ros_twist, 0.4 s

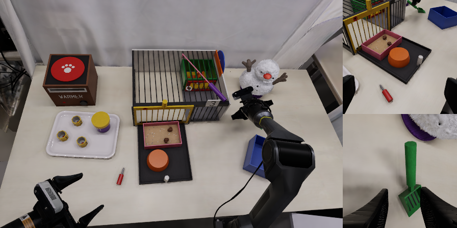R 459 -440 91, 44 -42 -79, 15 -84 53, 36. L 108 158 230, 56 -70 -44, -78 -63 1, 99. Camera 3 3 867, 48 -11 -87, -3 -99 10

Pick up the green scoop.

right_twist: {linear: {x: 0.041, y: -0.014, z: -0.016}, angular: {x: -0.09, y: -0.02, z: 0.01}}
right_gripper: {position: 0.036}
left_twist: {linear: {x: 0.000, y: 0.001, z: -0.002}, angular: {x: 0.01, y: 0.00, z: 0.00}}
left_gripper: {position: 0.100}
